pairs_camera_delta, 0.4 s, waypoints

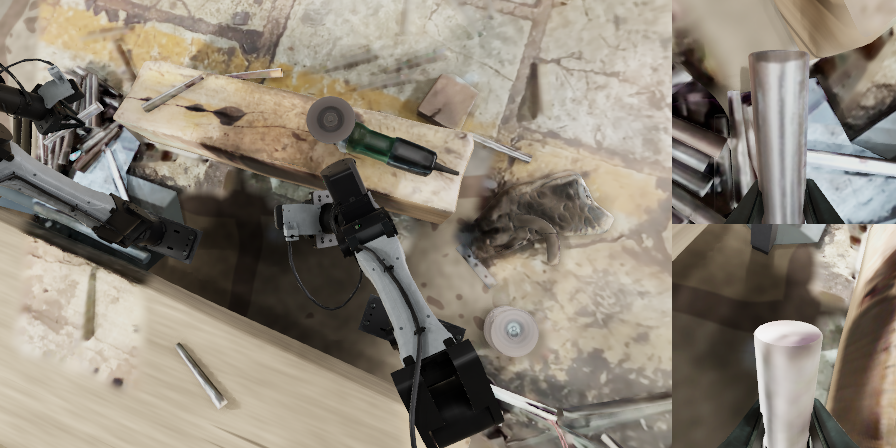R -71 -11 781, -67 -1 75, -7 -100 -7, 21. L -629 -253 956, 33 3 94, 57 79 -22, 20. Camera 872, -10 -12 -99

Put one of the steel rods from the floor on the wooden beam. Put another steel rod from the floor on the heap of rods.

R: position x=-66 y=-42 z=-15 rotation rx=+16.1 ry=-7.0 rz=-7.9 grip=-21 | L: position x=-21 y=-16 z=+44 rotation rx=+2.0 ry=+0.3 rz=-5.2 grip=-20
